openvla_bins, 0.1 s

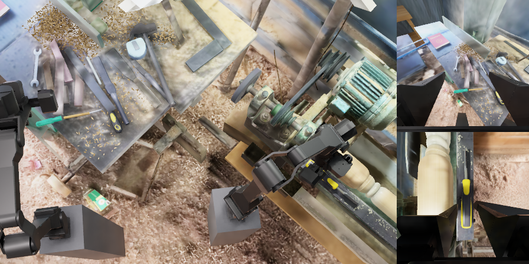R 404 123 1586, 23 49 84, -68 70 -22, 38. L -482 -111 1383, -9 -56 82, 99 -14 2, 86. Camera 1584, 0 -27 -96

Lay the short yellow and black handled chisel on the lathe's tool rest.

128 128 126 128 128 128 114 128 128 128 128 128 128 255
